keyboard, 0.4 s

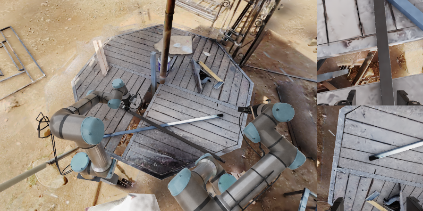R 505 875 459, 5 87 48, -99 -1 13, 87. L -211 1225 670, 18 98 -5, -56 6 -82, 61. Camera 1298, 0 87 49, 100 0 0

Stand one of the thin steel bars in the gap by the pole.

L> w1 x1
